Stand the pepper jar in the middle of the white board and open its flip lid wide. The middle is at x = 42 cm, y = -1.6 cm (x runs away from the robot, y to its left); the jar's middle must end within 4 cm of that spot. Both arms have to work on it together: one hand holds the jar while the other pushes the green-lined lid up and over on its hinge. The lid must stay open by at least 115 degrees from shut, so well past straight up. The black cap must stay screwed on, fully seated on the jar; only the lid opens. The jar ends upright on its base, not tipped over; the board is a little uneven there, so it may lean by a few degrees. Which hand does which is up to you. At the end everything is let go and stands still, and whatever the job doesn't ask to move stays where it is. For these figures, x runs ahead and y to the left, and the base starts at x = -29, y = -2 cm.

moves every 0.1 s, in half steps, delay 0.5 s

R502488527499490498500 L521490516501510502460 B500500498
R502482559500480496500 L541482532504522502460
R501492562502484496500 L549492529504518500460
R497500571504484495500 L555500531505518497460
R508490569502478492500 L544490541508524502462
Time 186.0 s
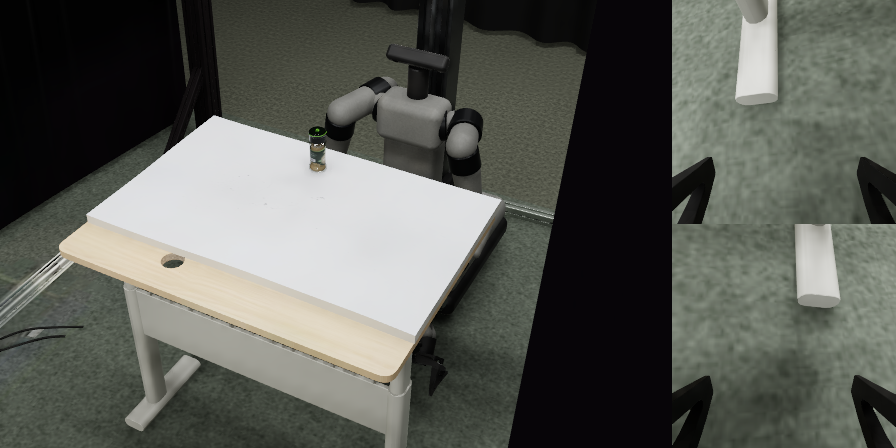C537 R431922684453566441414480547089e498868782 L554918612476564427415523548089e603867721

R502480575501476495500 L557482539505524501479
R496482578502478496500 L563486538504524500500
R508484574501474495500 L552490546507528500500
R509484571501476495500 L551486545506526499500
R505484573501476495500 L552484542504526500500
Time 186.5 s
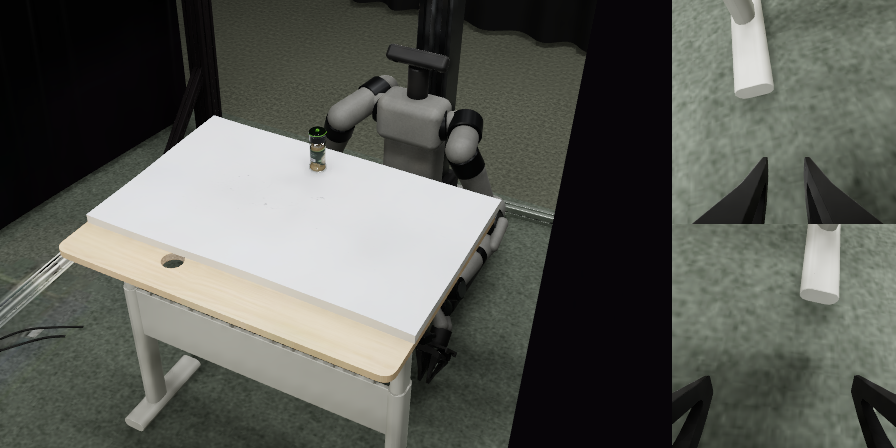C537 R432916694465566433407483532089e494867796 L561913618462564433424519562012e616867726

R510482570500474493500 L548484544505528501500
R509484571500476493500 L551488545505526501500
R512482569501476495500 L546484545505526501500
R515480570501474495500 L547482547508528502500
R514480565500474493500 L544482544508526502500
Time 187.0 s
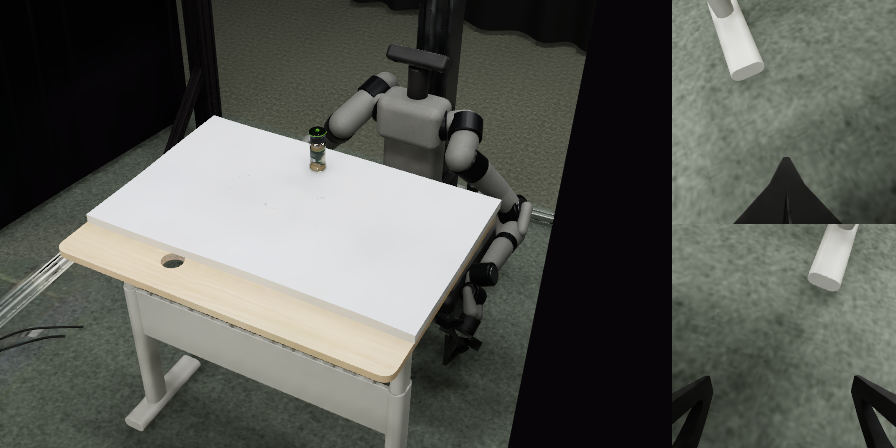C537 R431909711482567428402486511089e491860816 L575908627448566446438515577000e634861732

R515480563500476493500 L545480543505526501500
R515476567500474493500 L547480547505528501500
R508482567503478494500 L548482539505524501500
R511476572503474494500 L552474546507526500500
R517464582500468493500e526504513 L560462556507534500500
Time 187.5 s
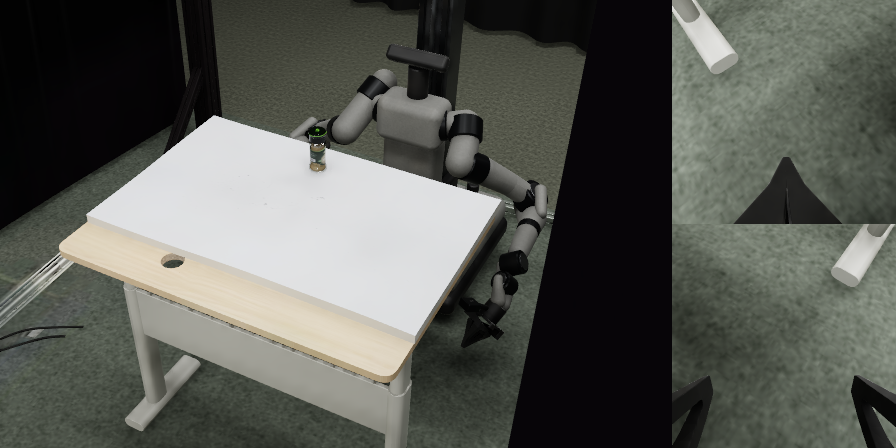C537 R432901728502567426401490488089e492854829 L588901637435566462458511590000e645855740

R512456593500468493500e524506509 L569456555507536500500e500500521
R511458591499468491500 L567460556508536502500e498502513
R510444589500468493500 L568450553506534503500
R512436585500468493500 L568436551505534504500
R510424561500476496500 L549426541504526502500
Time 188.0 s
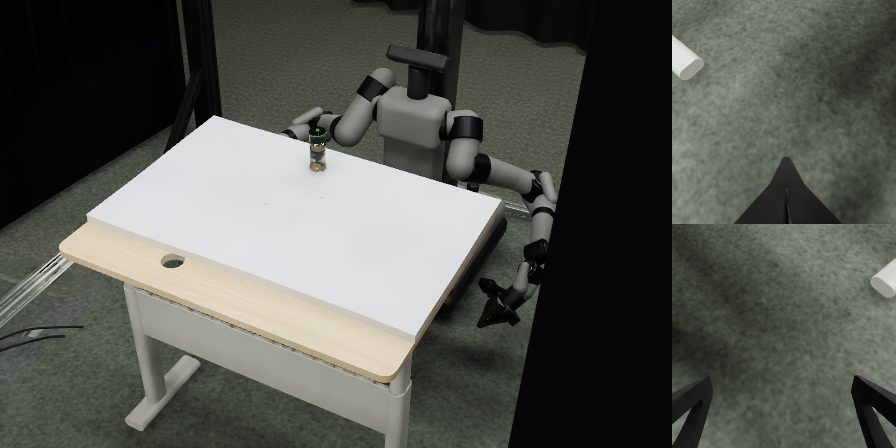C537 R437892743524567429408494462089e494850836 L599892648427566482482507598000e650851746

R507422540502486496500 L535418528503518501500
R508432523503492498500 L516428516503512498500
R508438514502496496500 L507438512505506497500
R504432507499504498500 L504432507
R502448508501500497500 L505450501
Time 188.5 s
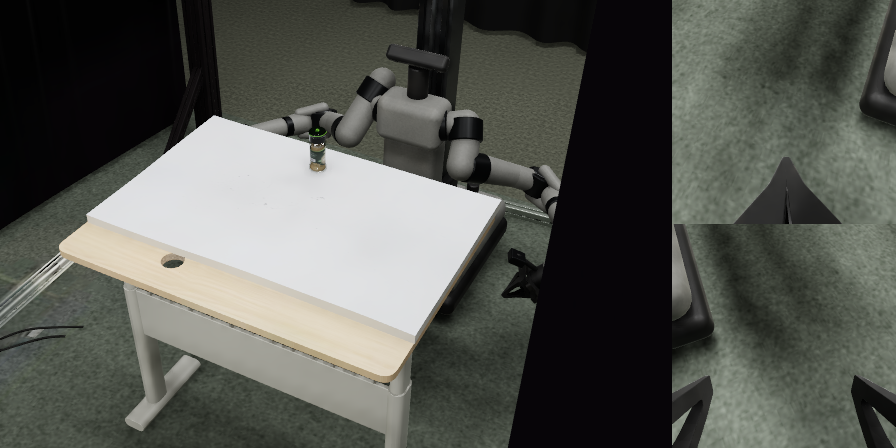C537 R439877764547564440422498437089e496846839 L616878662424564509513502599000e652847749

R502444511 L502450503
R503438505499502498500 L502440503
R501452509501500497500 L503454501
R499446510 L504448500
R501436509 L504440502
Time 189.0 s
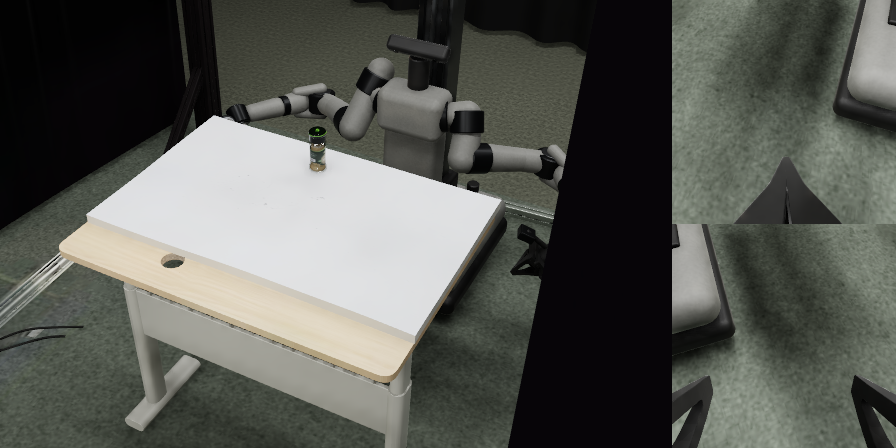C537 R440861768550565442425498434089e494830843 L619861665425565514520502598000e657830749

R500428504498504501500 L505428501
R501448509502500499500 L503450501
R503448510 L504448502
R501440506500502500500 L503440505
R500452507501500497500 L505454501
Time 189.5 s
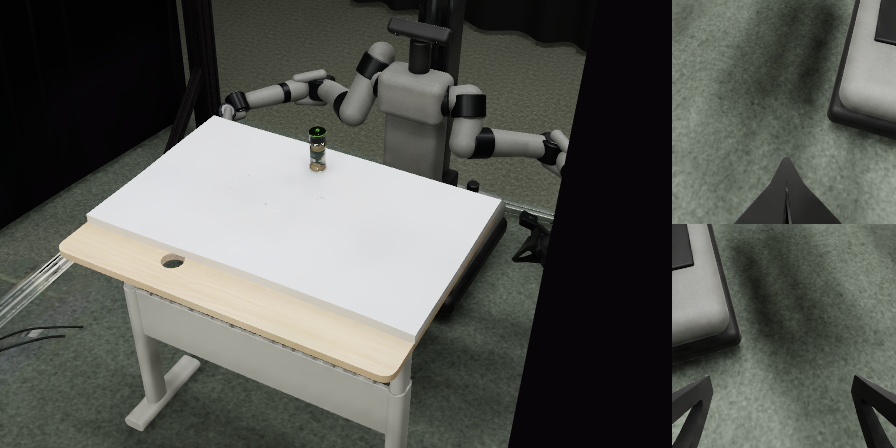C537 R441851768551564443426499433089e494819843 L619851665425565515521501598000e657819749

R501448509 L505450501
R502438508 L505440504
R500428504500504500500 L504430502
R499448510502500499500 L504450500
R502448508 L502448503
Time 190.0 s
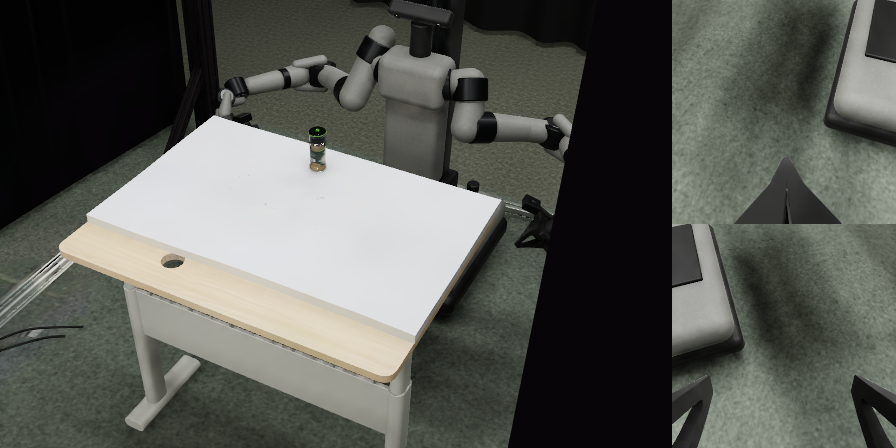C537 R441839769550565443426499433089e495807843 L619839665425565515521502598000e657806749

R502438508 L502440503
R498426504500504500500 L503428501
R498448508501500497500 L504450500
R502448508 L504448502
R503438505 L502440503
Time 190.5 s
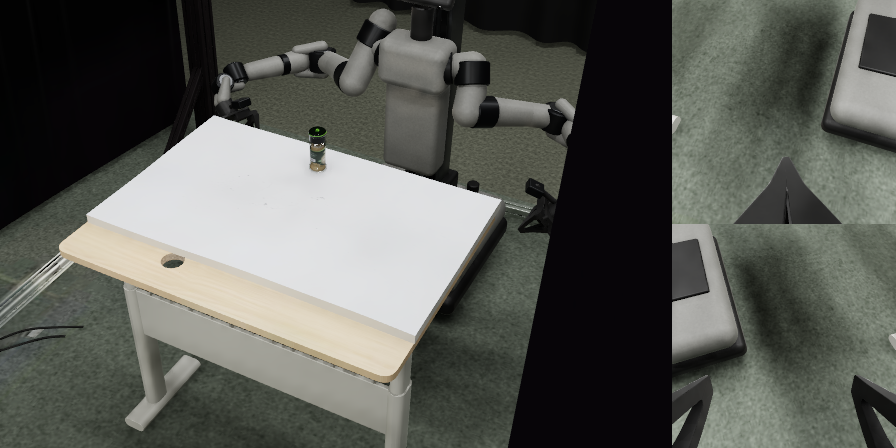C537 R441827769551565443426499433089e495794843 L620827666425565515521501598000e657793750

R498424504500504500500 L504428500
R498446508502502499500 L503448498
R501448506 L503448501
R503438505 L502442503
R499428503498502501500 L503426501
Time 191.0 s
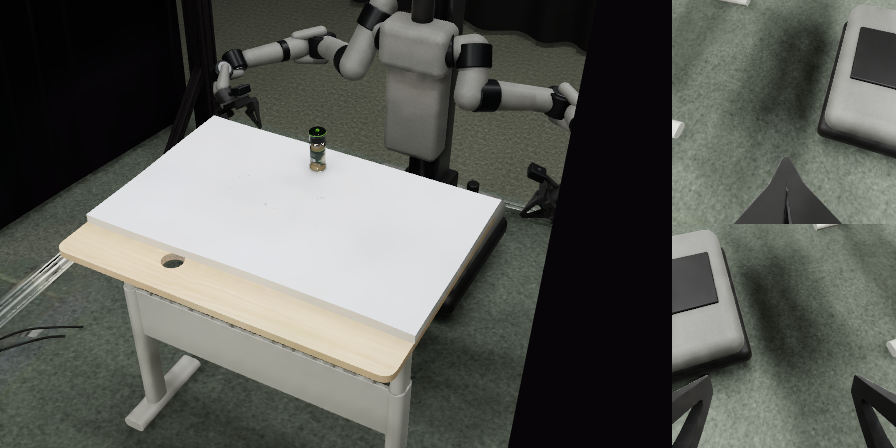C537 R441817769551564443426499433089e495783843 L619816666425565515521501598000e657782750

R500448507499500498500 L502446499
R501446506 L501450502
R502436503 L500442504
R498428504500504500500 L503428501
R499448505502500499500 L502448499
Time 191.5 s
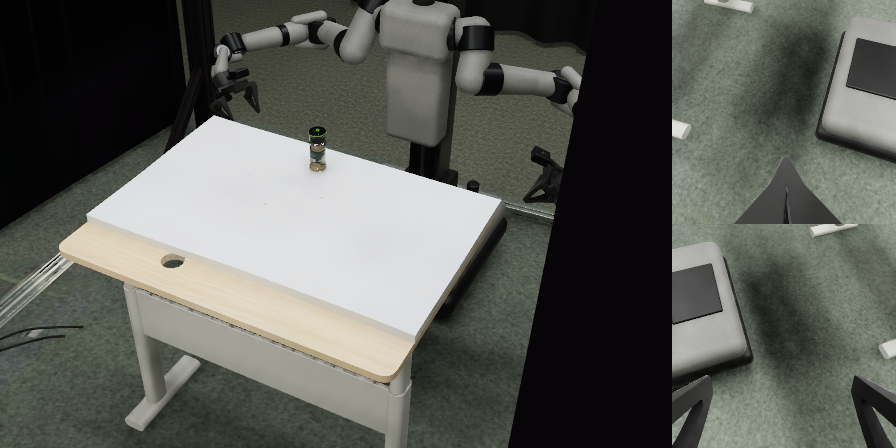C537 R441804769550565443425499433089e495771843 L620804666425565514520502598000e657770750

R500446507 L501448502
R503436505 L499440503
R499428503500504500500 L501430502
R498448508501502497500 L503452501
R501448506 L501448502
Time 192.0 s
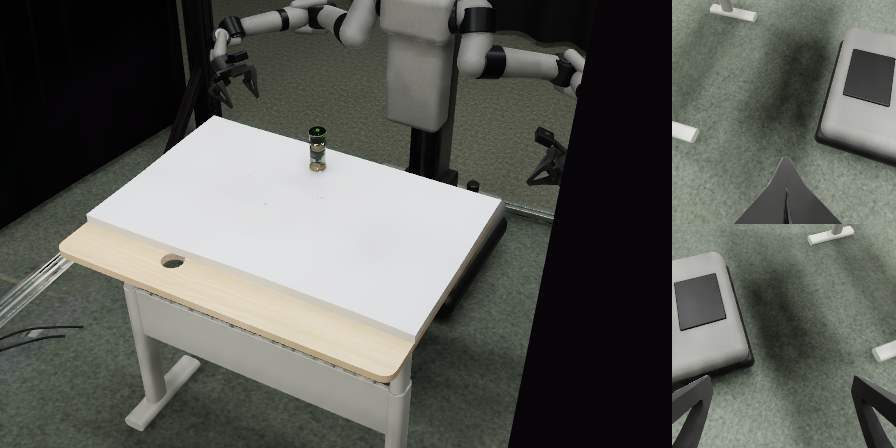C537 R441792769550565443426499433089e495758843 L620791666425565514520502598000e657758750

R503438505 L501440502
R498426504498502501500 L503428501
R499446505500500500500 L502450499
R500448507 L503446501
R501438506 L500442504
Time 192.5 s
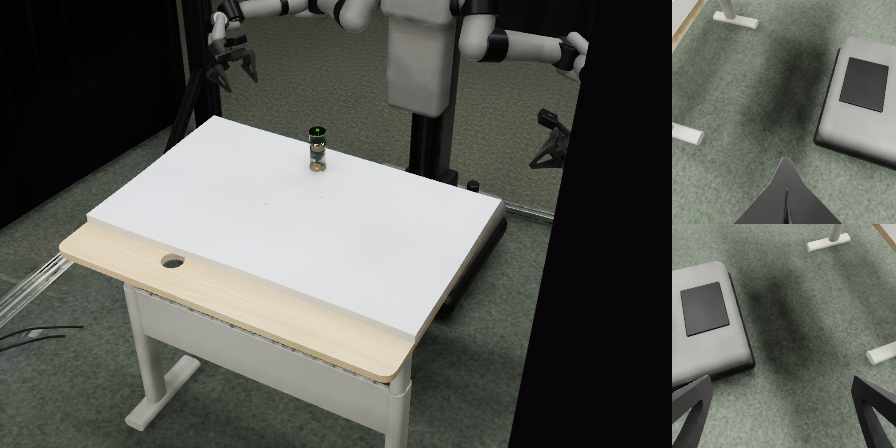C537 R441780769551565443426499433089e495746843 L620779666425565514520502598000e657746750

R501428506 L501428502
R501450506 L500448500
R501472506 L499474503
R500488504e503494501 L502492503
R499496505e504506502 L503498501
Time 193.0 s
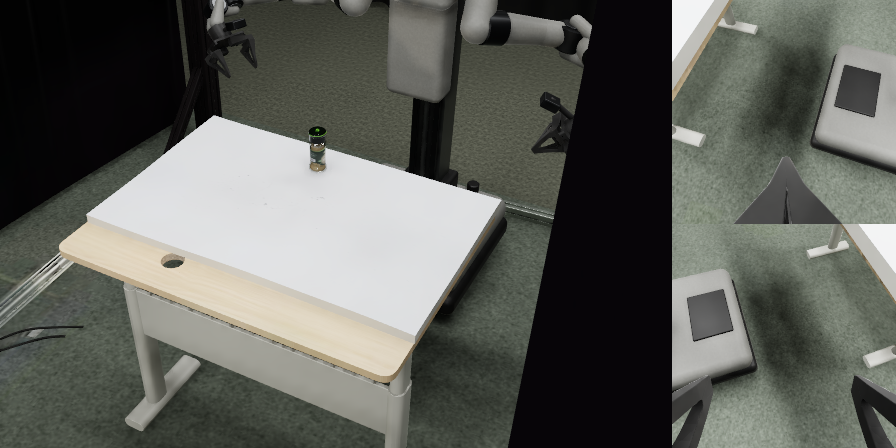C537 R441768769551565443426499433089e495735843 L620768666425565515520501598000e657735750

R499500505e504510502
R499500505e504510502
Re504510502
Re503510501
Re503510501
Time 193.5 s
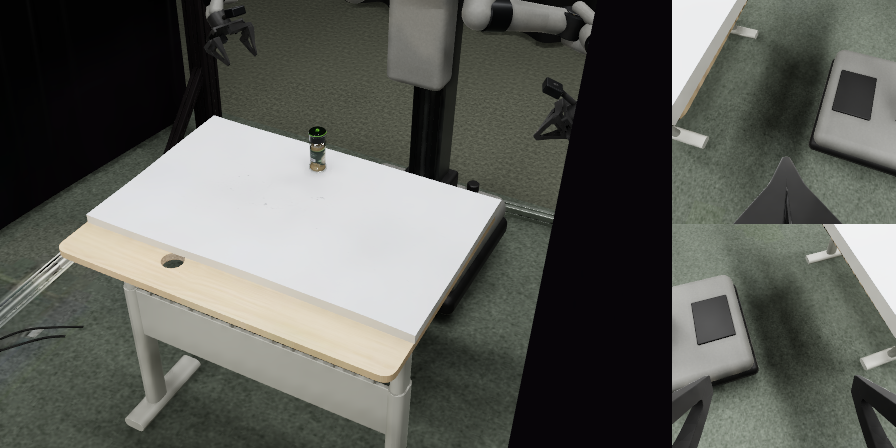C537 R441760769551564443426499433089e495727843 L620760666425565515520501598000e657726750

Re503512501
Re503512501
Re503512501
Re503512501
R514496471495506496500 L473490490500496504500
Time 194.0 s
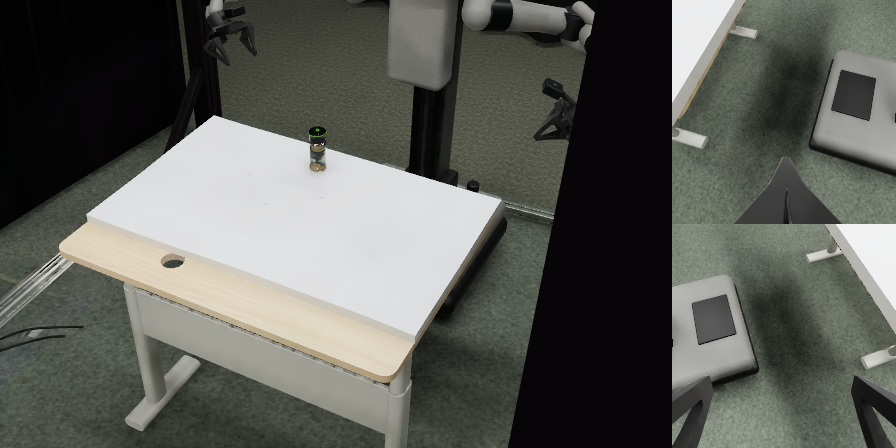C537 R441761770551565443426499433089e496727843 L620761666425565515520501598000e657727750

R525492444492512493500 L450484480502492508500
R528490440490512494500 L445482481501494506500
R525490444488514495500e525536488 L444478479500494507500e488516486
R526492437487518494500e531544482 L437478474501492509500e484520484
R528486424485518495500 L430476471499492510500
R511480450490514499500 L456480479498494504500
R515482450490512499500 L453482483499494505500
R524488438488516495500e521532481 L441480478500492507500
R535486425485516495500e525540474 L429478476501492509500
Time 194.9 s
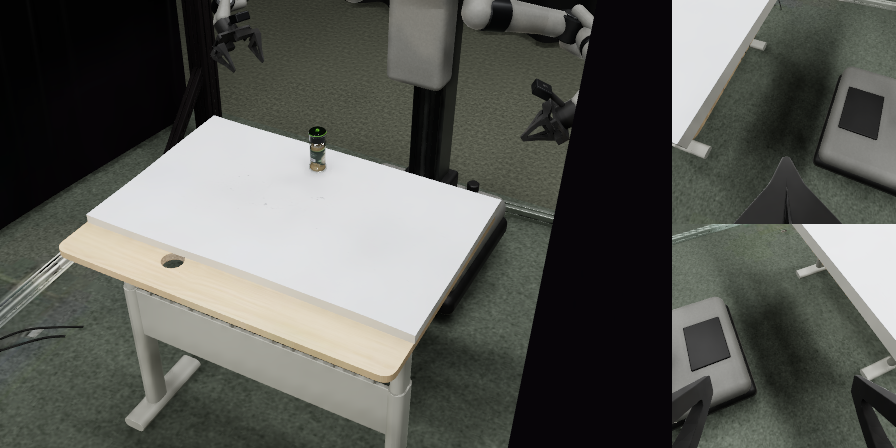C537 R447761759549558435420501440089e499730843 L610759663421560512515499599000e656728748

R512484449489512497500 L453480483500496504500e489508481
R512486452490512499500 L453482483500496504500e487510477
R520486438489516497500 L443480477500492507500
R535488429488514495500e524532473 L432478474501492509500
R517486453492510498500e520528475 L455480482499496505500
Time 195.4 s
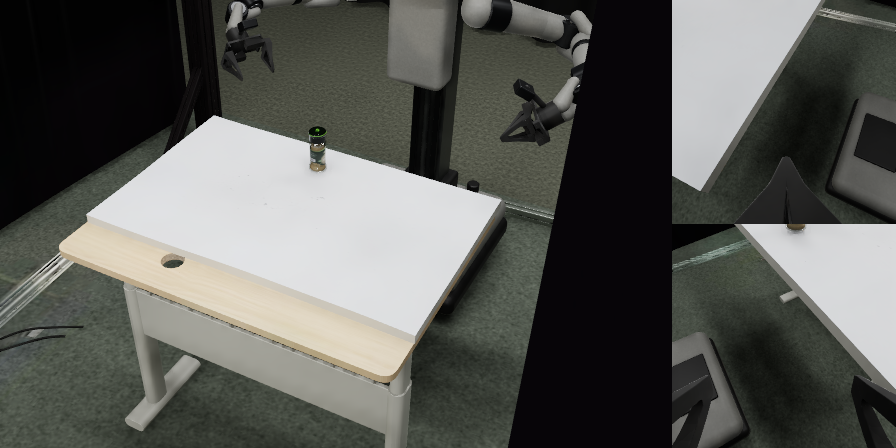C537 R454760745544550425414501450089e503737840 L597756657417555505507501600000e654730744

R516486452491512501500 L455482482499498503500
R520490442491516501500 L441484478500496504500
R539492431489512497500 L428482479500496507500e487496461
R516490456493510500500 L454482485e490498474
R516492456494508501500 L455484482499498503500
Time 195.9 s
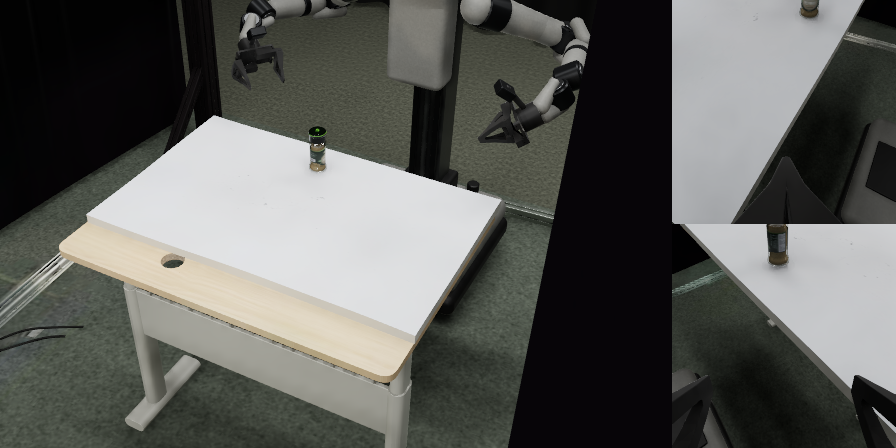C537 R461760731539542418409502458089e507743836 L584753652414550501502500600000e652732738

R525494444492510502500 L445490476499496503500
R543494434490510499500 L434490473500496504500
R517490458494508501500 L460486479
R517492458494508501500 L460486479
R524496445492510502500 L447492473498498501500
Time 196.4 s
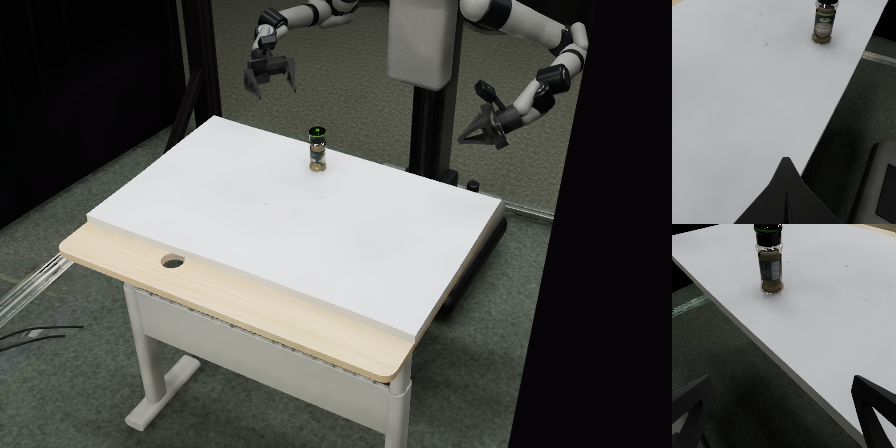C537 R467760719532536412406502466089e509747832 L571750647411546499499500600000e650731731

R541496435490508499500 L436492472499500503500
R516488459493508504500e483498487 L463486475
R515486457491508505500e478498485 L462484474495496503500
R525494447492510502500 L448492470498496504500
R539498436490508499500 L434494473499500505500
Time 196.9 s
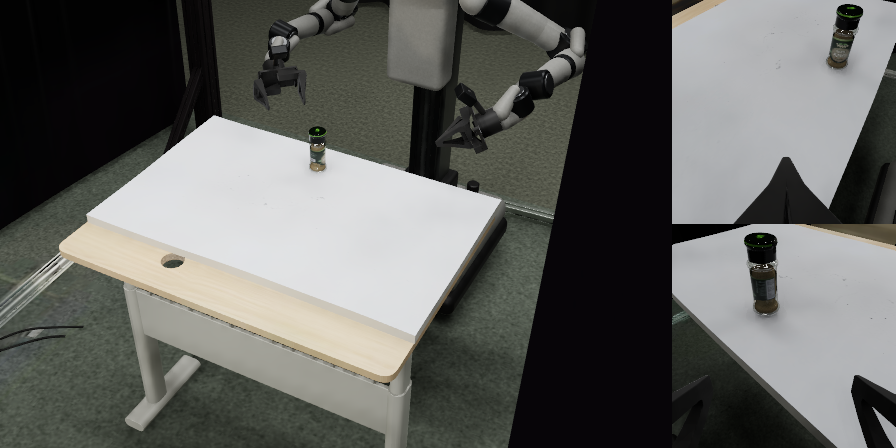C537 R475763707527531409404502472089e508749829 L557750642410543498497499600000e646730722

R509496460494508501500 L460482475
R503490468495508503500 L460480475496498505500
R503490468495508503500e485498481 L453492474
R513492467496506500500e484498479 L449494479500498504500
R504492475497506502500 L459488477
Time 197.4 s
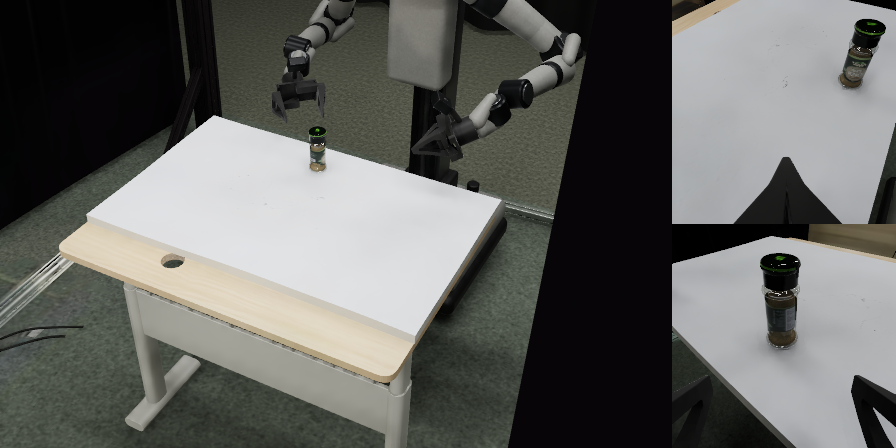C537 R486764694524525406403502476089e506751824 L544752637409542498497498600000e640728713

R499490482497504502500 L476490482
R492492491 L480492489
R490490494 L481496488
R493488495e483490498 L482496489499498503500
R493490495e479488500 L485496490
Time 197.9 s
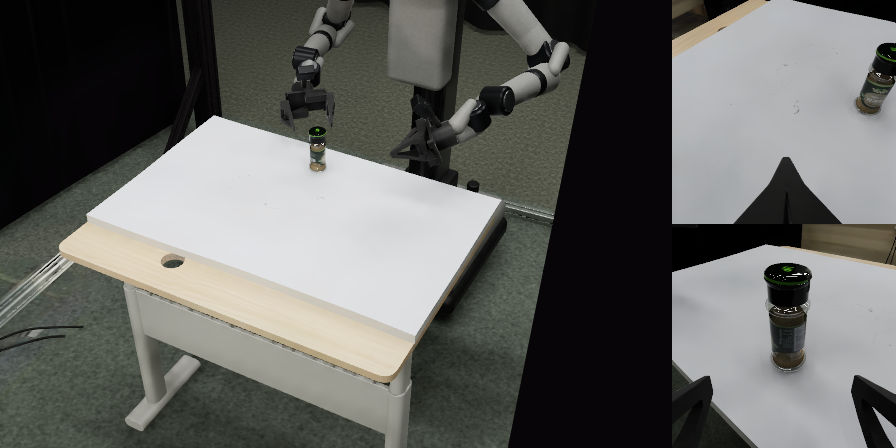C537 R491765687520522404402502480089e505753819 L533750632408539498497499600000e631729706

R493490495 L488498491
R496494498 L486496492
R497496499 L486494492
R497496499 L491494492
R499496498e483488503 L497496495
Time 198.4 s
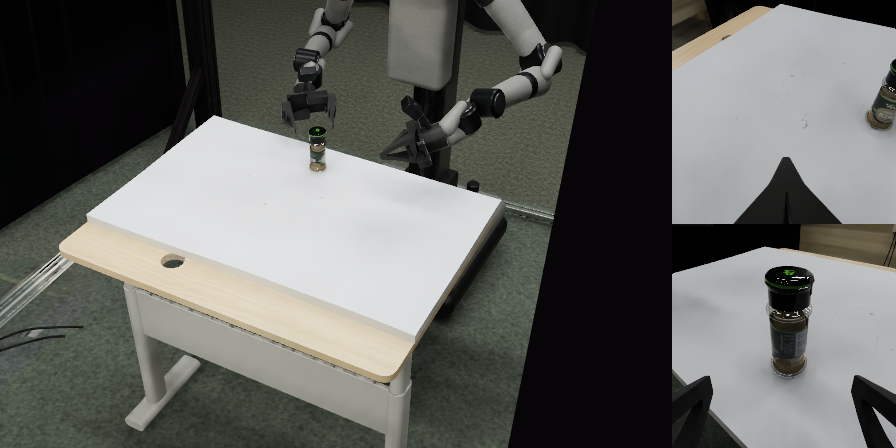C537 R491765685519521404402501481089e504753818 L527750630407538497497499600000e627730704

Re483488503 L500498496
hold
hold
L501496497
hold
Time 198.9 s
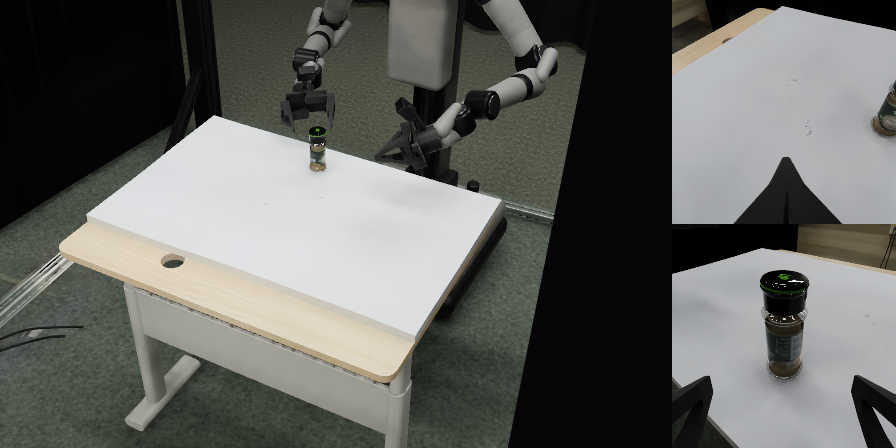C537 R490764685518520404402501482089e502752818 L524750629407537497497499600000e624730702

R505504476496508500489
R512510452494516501489
R514510436493520500494
R504498435491518501500
R501494449492514502500
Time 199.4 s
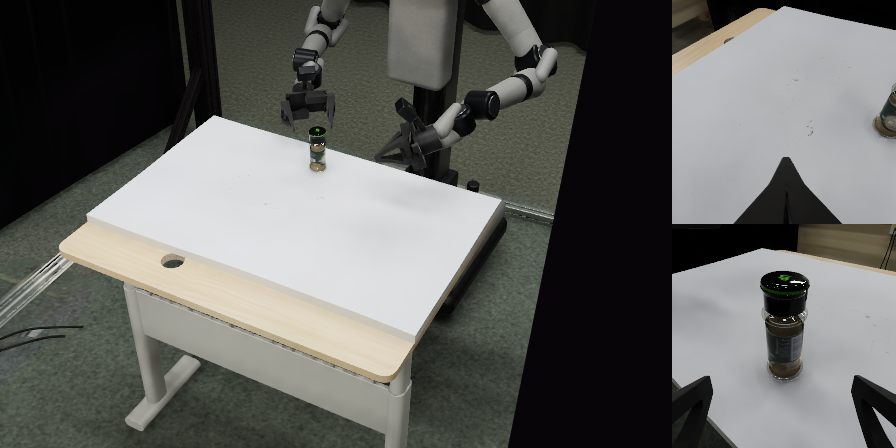C537 R490764685518520404402500481089e501752817 L524750628407537497496500600000e624730702

R499492459494510501500
R500494463494508501500e501502465
R499494466497506502500e499500466
R498494473497504502500
R499492478
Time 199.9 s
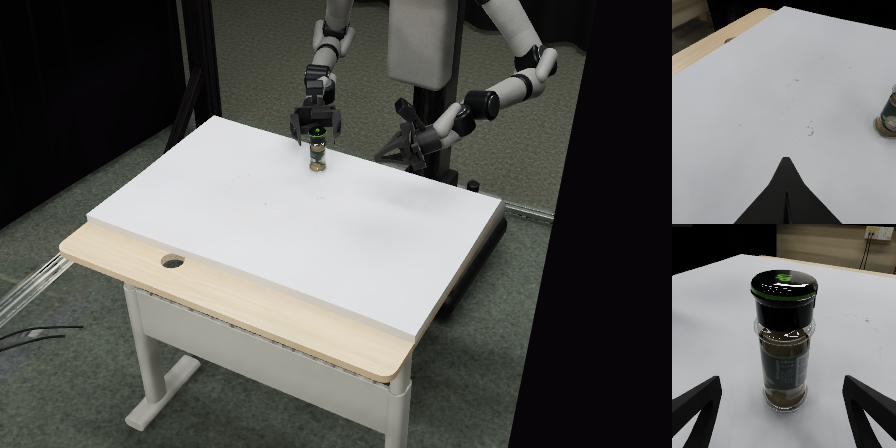C537 R493768673506516402400500494078e505756807 L524750628407537497496500600000e624730702

R501496481498504501500
R499494482
R501492481
R500494484498502501500
R501492486
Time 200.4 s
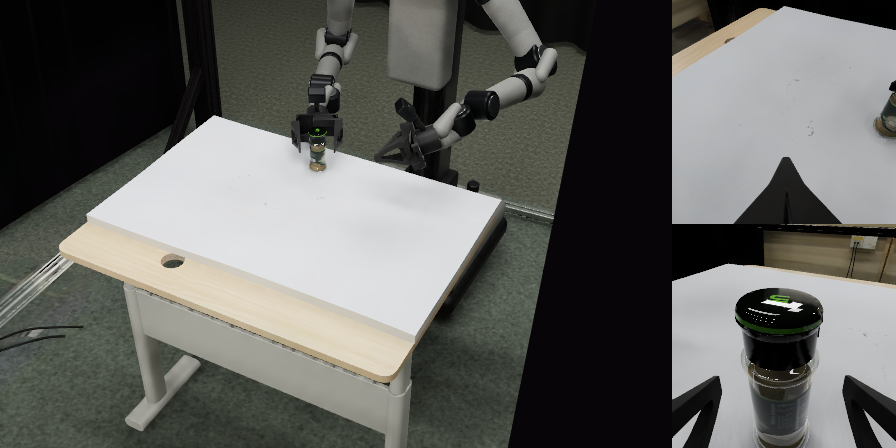C537 R493769666501513401400500499078e506757800 L524750628407537497496500600000e624730702

R502494492
R500494496
R499494498
R499494498
R499494498
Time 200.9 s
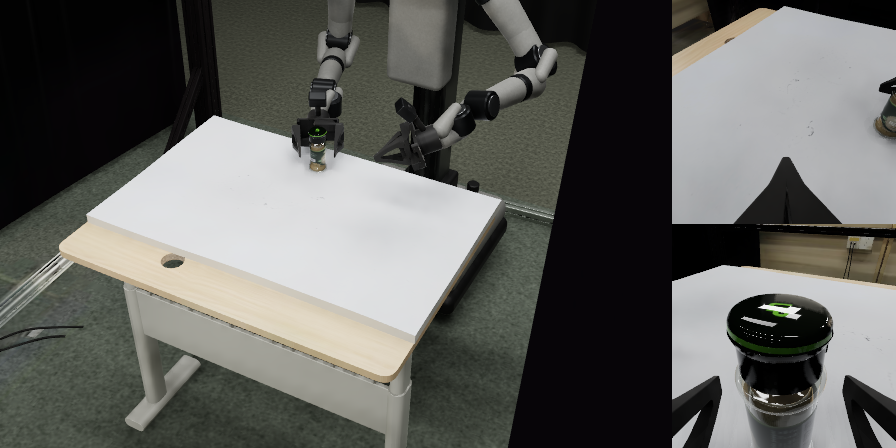C537 R493769662499513401400500501078e507758796 L524750628407537497496500600000e624730702

R499494498
R499494498
R499494498
R500496500
hold
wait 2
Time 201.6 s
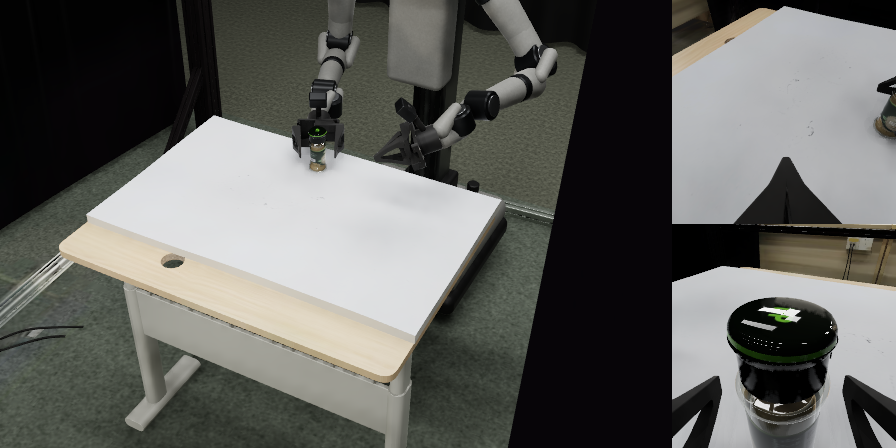C537 R493769661498512401400500502078e507758795 L524750628407537497496500600000e624730702

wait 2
R500498500500500500491
R500498500500500500491
R500496500500500500482
R500498500500500500482
R500498500500500500482
R500498500500500500482
R500498500500500500482
R500498500500500500482
R500498500500500500491
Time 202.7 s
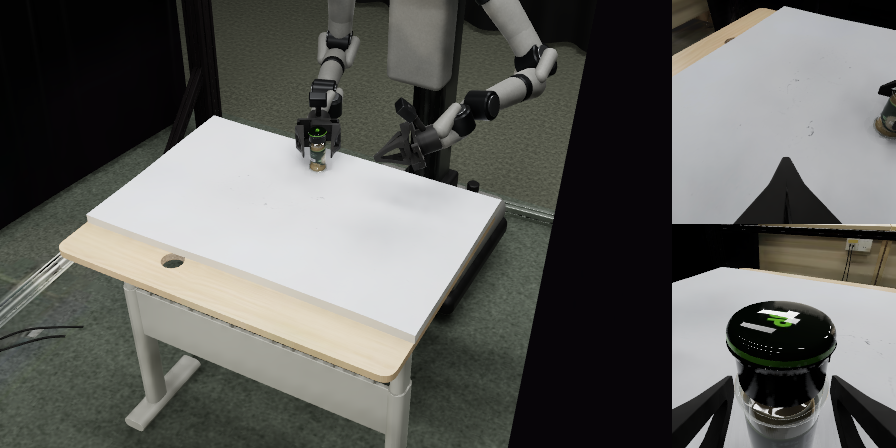C537 R493769661498512401400499502057e507758795 L524750628407537497496500600000e624730702

R500498500500500500491
R500488500500500500491 L488502500
R500478500 L474506499
R493464481500498500490 L459510501501498502500
R489448460497494499490 L453512502
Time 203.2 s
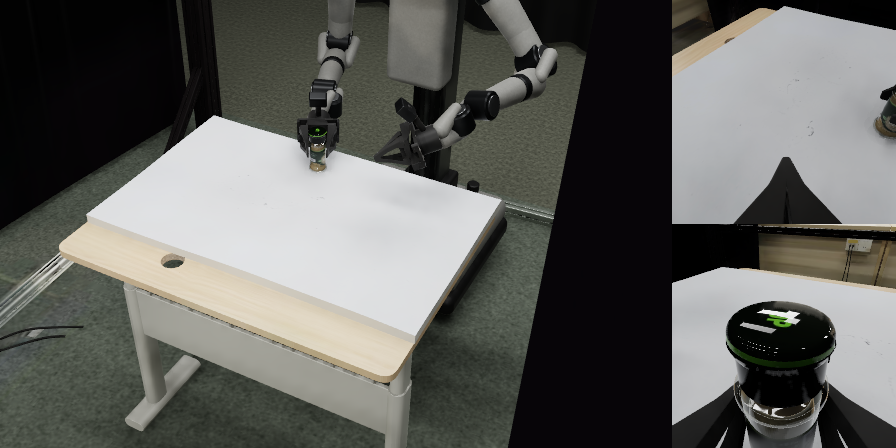C537 R493769661498512401400499502041e507758795 L524750628407537497496500600000e623730702

R481448439496490500490 L452512500500498500500
R480462429497488499490 L452510500
R480482442499490498490 L459504501500498500500
R480480442497490499490 L459506501
R480484433497488499490 L456510500501498502500
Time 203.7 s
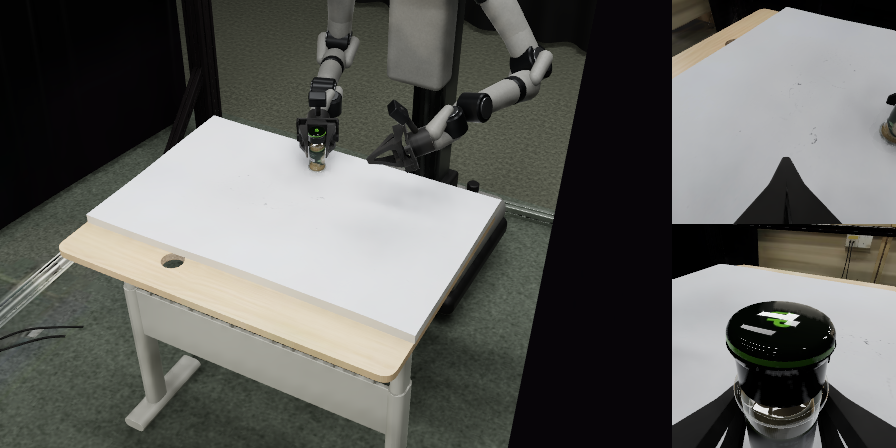C537 R492767660498514401400499501041e506757793 L519751628407537495495500600000e620731701

R479480439497490499490 L459510501
R479474439496490500490 L457508502500498500500
R482480432496488500490 L453506499
R480480438497490499490 L455504503
R484486449496492500490 L463504503
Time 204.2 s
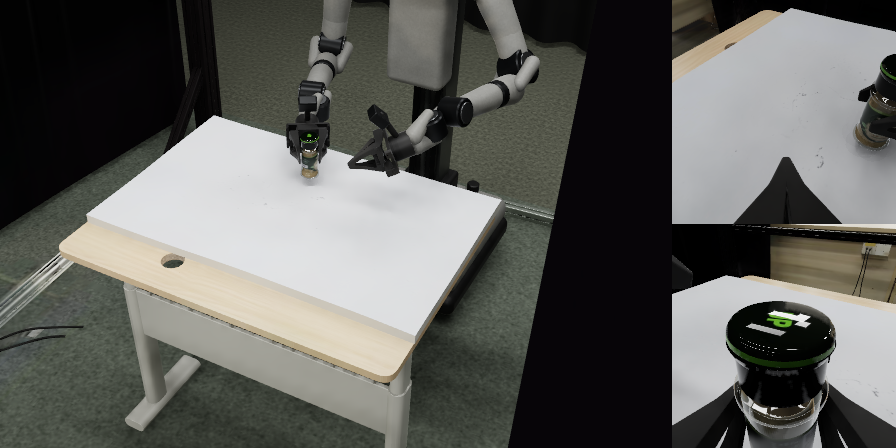C537 R488764645507514401400499493041e502754779 L509754627407537493493500600000e612732700

R488494456496492500490 L468504500
R491498461497492499490 L469502502
R492492470497494499490 L474500503
R495490475 L478500501
R498492480 L480502502
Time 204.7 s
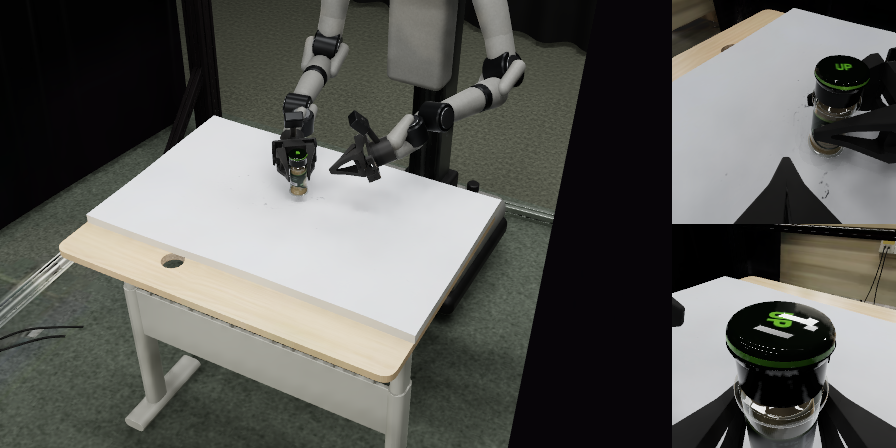C537 R483765630514514402401500486041e499747763 L499757627407537492491500600000e603733698

R499496487498496501490 L481502504
R498496489 L481500504
R497494490 L485500502
R499498494 L483500503
R499502498 L481500504
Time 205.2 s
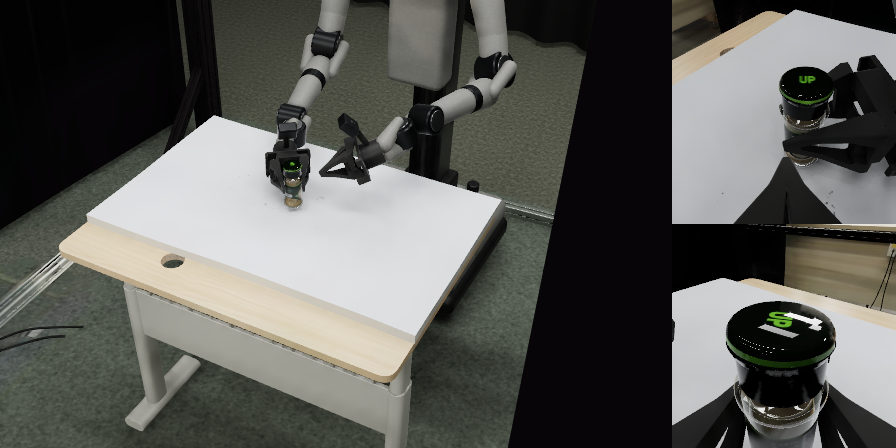C537 R480767623518513402402500482041e499741753 L494758626407537492491500600000e598733698

R498502501 L484500505
L489500504
L495500503
L498500504
L496500505
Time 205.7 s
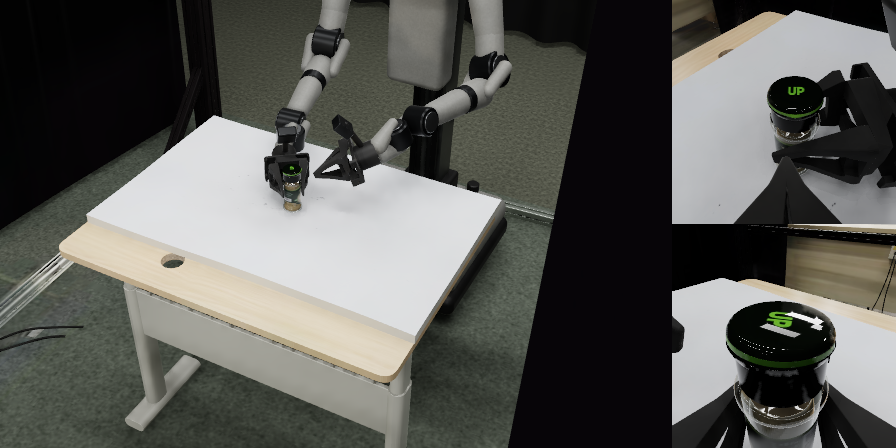C537 R480768621518512402402499481041e499738749 L491759626407537492491500600000e595732697

L496500505
L497498502
hold
hold
hold
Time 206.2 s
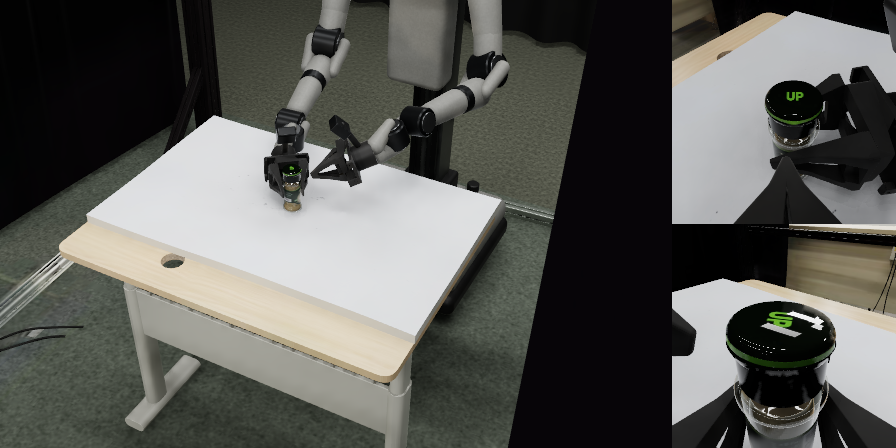C537 R480768621519512403402499481041e499738749 L490759626407537492491500600000e594732697

hold
L484496505502498499500
L470492508
L470490508
L482492501
L495494496
L498488497
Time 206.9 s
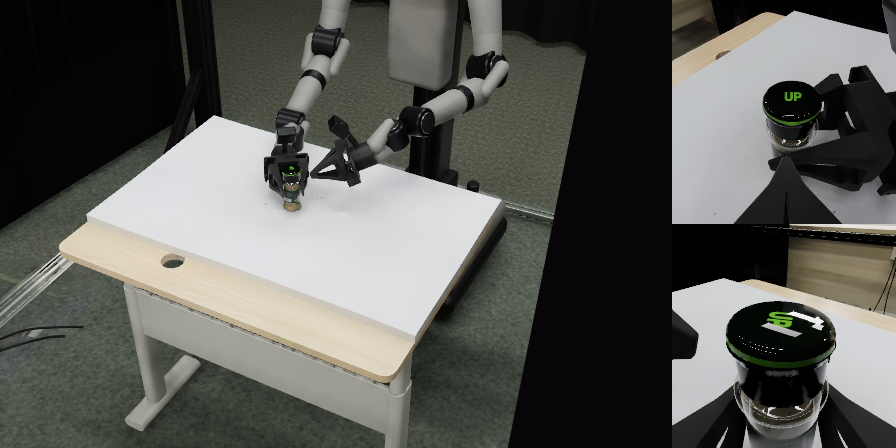C537 R480768621519512403402499480041e499738749 L489759626407537492491500600000e593732697

L498482497
L499478498
L497474499
L495468499
L492466498
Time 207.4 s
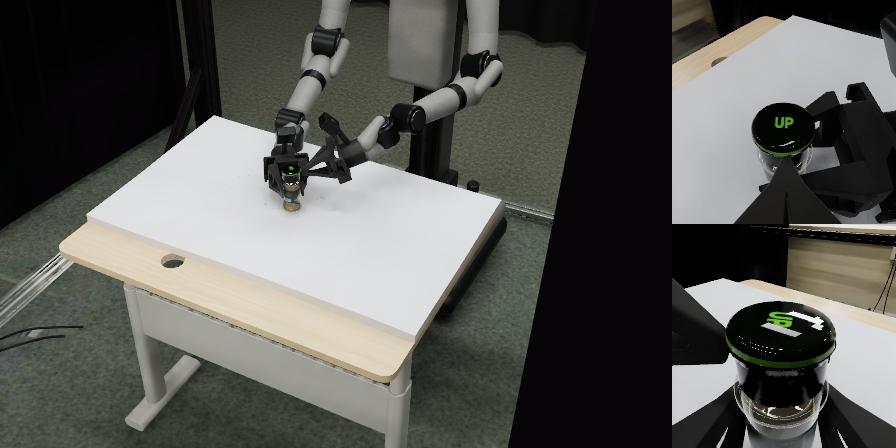C537 R480768621519512403402499481041e499738749 L484758627408537492491500600000e590731697

L490464499
L487468498
L485478497
L477480497
L473482497
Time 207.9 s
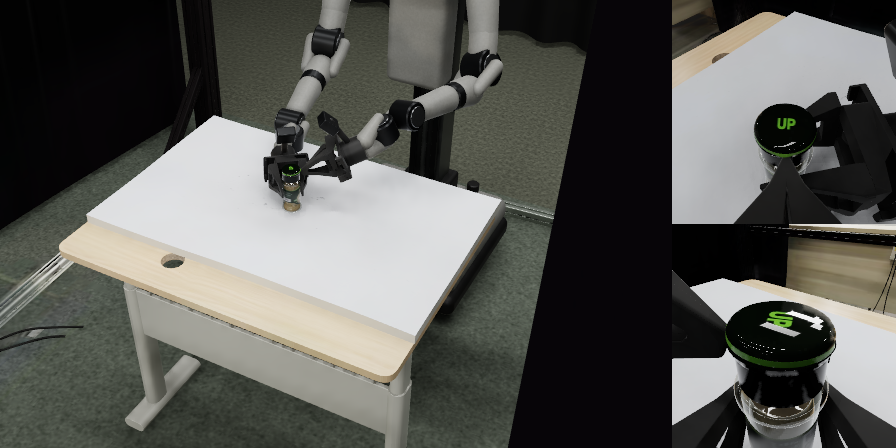C537 R480768621519512403402499481041e499738749 L484756627408539491490499599000e590730696

L466488497
L464492498501500497500
L474492499
L478490499500500496500
L478496499501500495500
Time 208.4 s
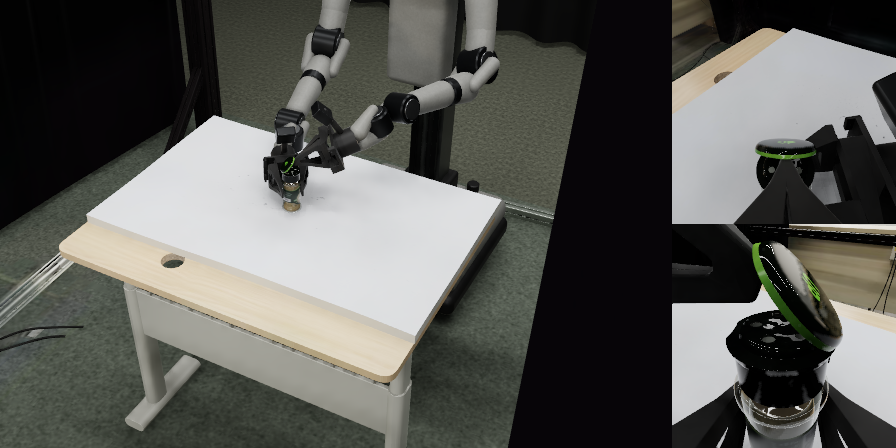C537 R480768621519512403402499481041e499738749 L480750626407537492491500600000e587728695

L478498499501500495500
L485498502
L488498500500500496500
L488504500500500493500
L488504500503500494500
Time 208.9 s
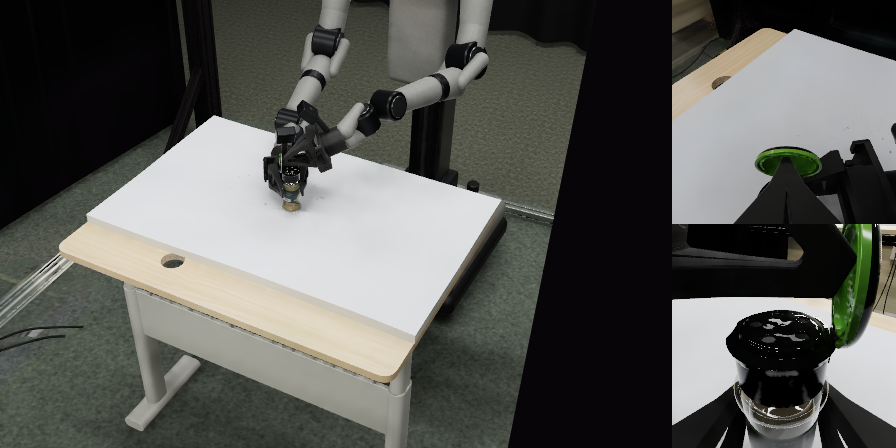C537 R480768621519512403402499481041e499738749 L473750625409540491491500600000e580724694

L489502502501502495500
L491502501501500495500
L497498502
L498496501
hold
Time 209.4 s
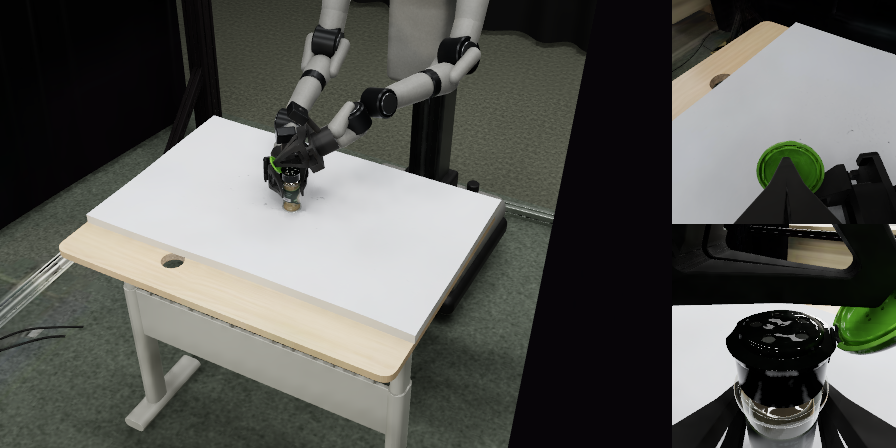C537 R480768621519512403402499481041e499738749 L470751625411544491490500600000e575721694

hold
hold
hold
hold
hold
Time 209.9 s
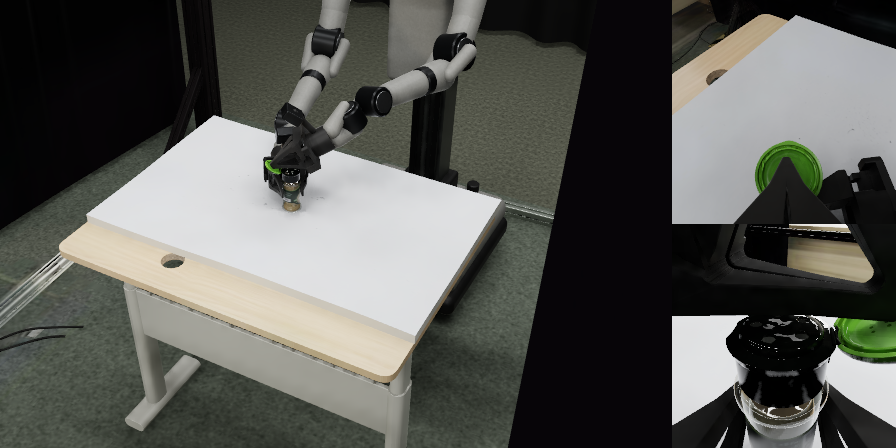C537 R480768621519512403402499481041e499738749 L468752625412546492490500600000e574719693

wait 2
L522482501
L543466503
R500498500500500500520 L566466499498500504500
R500498500500500500520 L581484497
R502498499500498500514 L574508501503498501500
R500500500500500500522 L575506498501498502500
R502498499500500500521 L576492500501500506500
R499492498498500501511 L572492498500500504500
R498490513 L574500497499498503500
R494490526 L575496506500500504500
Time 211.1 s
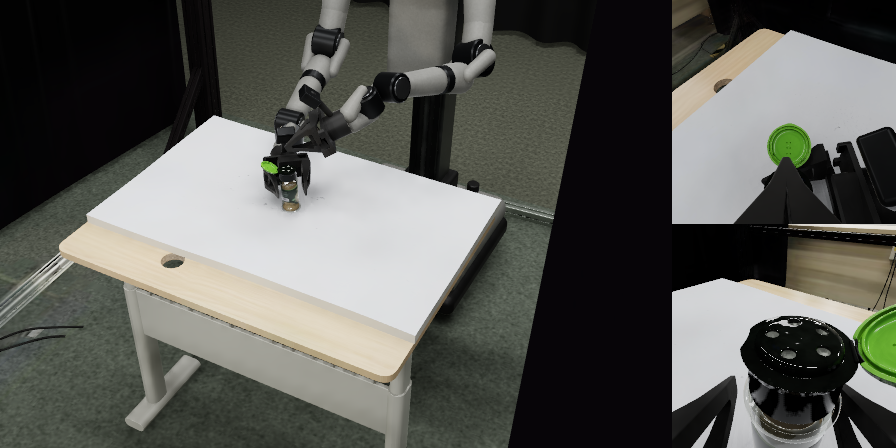C537 R480769621519512403402499481058e499738749 L478743627410544492492501600000e586723693

R491494528 L563496501
R486508547 L553500500499500503500
R486502564 L547496505
R483490574 L535498501
R481496571 L517500497
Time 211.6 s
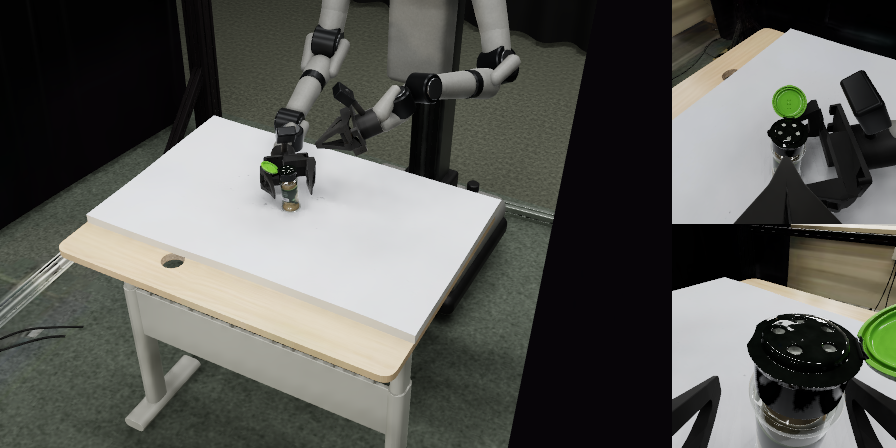C537 R480767622520511403402498480079e499739751 L494740628408539492492500600000e600728695

R490500552
R492498542
R493492536
R491490533
R491496528
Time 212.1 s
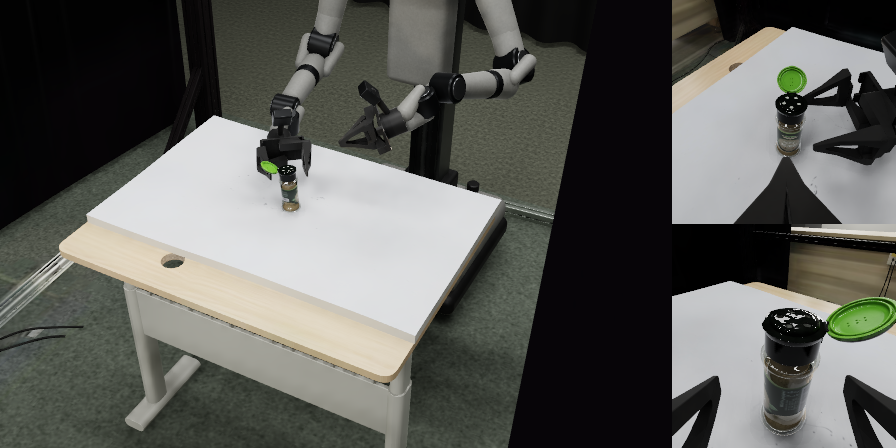C537 R477764634520511403402498480079e496746765 L505740628408537492491500600000e610730697

R490496522
R489496518
R494496517
R492496518
R491496517
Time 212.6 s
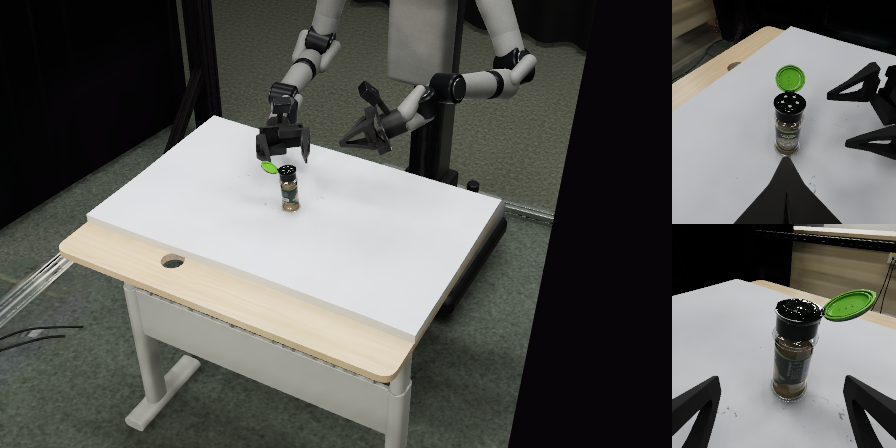C537 R477762643521511403402498479079e494749775 L505740628408537492492500600000e610730697

R491496517
R494496513
R495500507
R496502505
R495500503
